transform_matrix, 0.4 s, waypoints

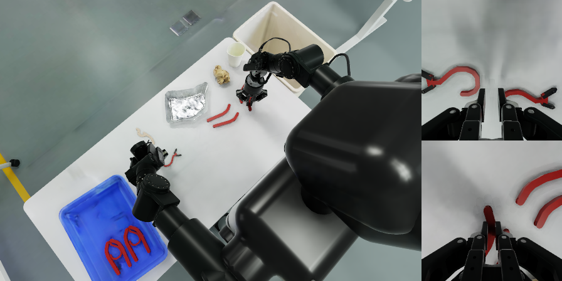R 341 -270 47, -10 10 -99, 67 74 1, 13. L 407 206 40, 5 0 -100, 9 100 1, 19. Camera 112 169 1121, 19 -18 -96, -67 -74 0
right matrix: -0.733 0.673 -0.101 0.341 0.665 0.740 0.101 -0.270 0.143 0.007 -0.990 0.047; gripper: 0.013
left matrix: -0.995 0.086 0.053 0.407 0.086 0.996 0.003 0.206 -0.053 0.007 -0.999 0.040; gripper: 0.019

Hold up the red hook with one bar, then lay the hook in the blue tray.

right matrix: -0.612 0.791 -0.008 0.352 0.782 0.607 0.143 -0.248 0.118 0.081 -0.990 0.084; gripper: 0.000
left matrix: -0.995 0.089 0.049 0.399 0.089 0.996 0.000 0.185 -0.049 0.005 -0.999 0.020
